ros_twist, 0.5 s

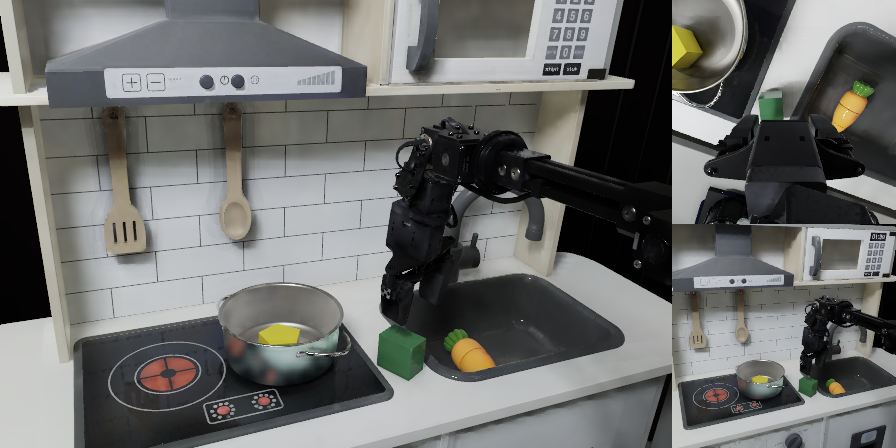R 323 -7 73, 11 1 -99, 36 -93 3, 46. Camera -99 289 356, 83 -41 -38, -42 -90 4

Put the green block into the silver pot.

twist: {linear: {x: -0.007, y: 0.015, z: -0.018}, angular: {x: 0.02, y: 0.02, z: 0.06}}
gripper: {position: 0.046}
